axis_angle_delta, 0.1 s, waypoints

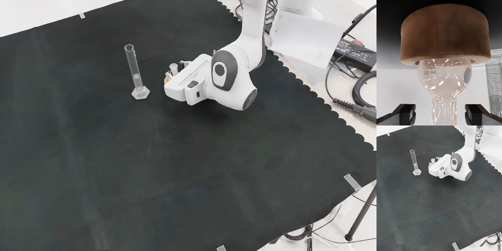R 488 23 79, 41 -90 -15, 91 41 2, 50. Camera 750 701 748, -23 -54 -80, -89 45 -4

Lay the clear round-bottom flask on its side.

position: 0.4 -0.1 0.0; rotation: -0.19 0.08 0.98 2.0; gripper: 5.1
